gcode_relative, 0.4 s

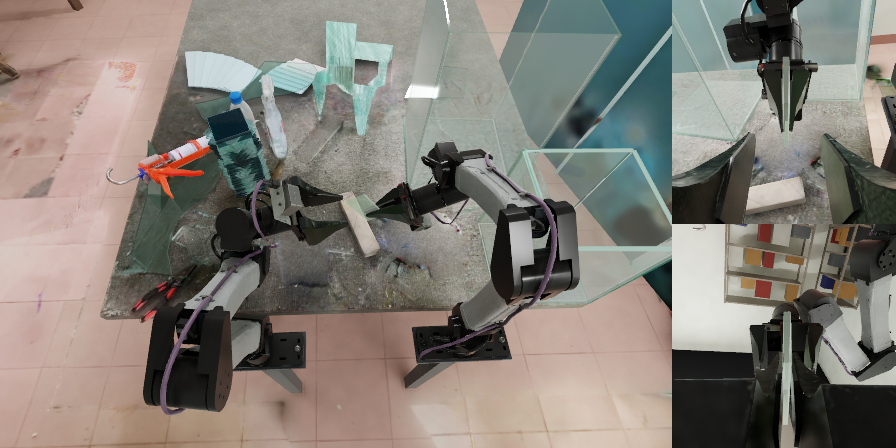R 232 -34 217, -10 91 -41, -97 -18 -16, 5. L 211 37 265, 15 -98 15, -97 -17 -16, 53. Camera -169 43 868, 50 0 -87, -4 -100 -2

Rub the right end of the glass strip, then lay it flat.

T1 G91 G1 X0.0 Y0.0 Z0.0 A0.0 B0.1 C0.1 S0.0
T2 G91 G1 X2.4 Y-7.7 Z-1.6 A-0.4 B-0.2 C-0.4 S53.6
